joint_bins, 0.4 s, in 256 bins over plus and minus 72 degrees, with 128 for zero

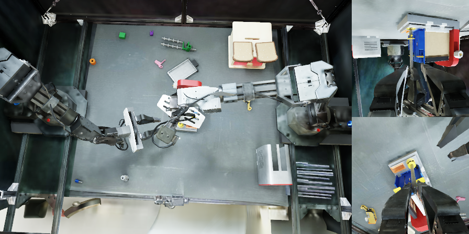R joints 4 22 -12 0 77 -56, -37 -3 138, 0 2 -100, 47 88 2, 8. L joints -31 5 54 111 48 32, -60 73 115, 29 -86 -42, 95 33 -1, 21. Camera -277 1 1035, 26 2 -97, 4 -100 -1

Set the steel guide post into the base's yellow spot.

128 128 128 128 128 128 0 128 128 128 128 128 128 94
